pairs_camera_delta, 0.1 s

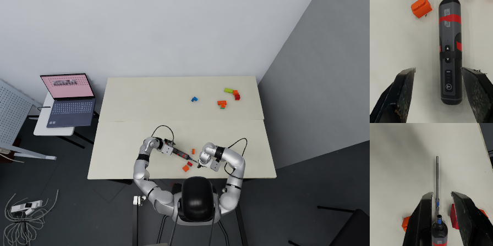R 113 245 1027, 6 42 90, -48 81 -34, 20. L -75 155 1062, 65 28 71, -42 91 3, 47. Camera 1114, -2 -40 -92

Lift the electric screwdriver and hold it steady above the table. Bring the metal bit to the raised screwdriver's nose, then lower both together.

done
